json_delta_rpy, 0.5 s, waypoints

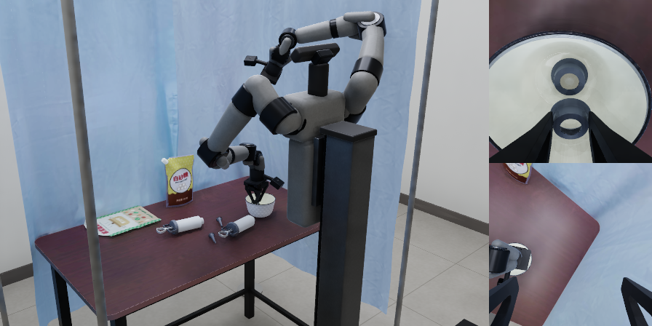R 398 -138 484, 54 2 -84, 53 -78 33, 89. L 359 -80 59, 0 0 -100, -37 93 0, 31. Camera -1088 1148 907, 73 -59 -34, -63 -78 0

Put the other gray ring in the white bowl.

{"left": {"position": {"x": -0.8, "y": -2.4, "z": -12.5}, "rotation": {"roll": -0.1, "pitch": 0.1, "yaw": -0.1}, "grip": 0.51}}
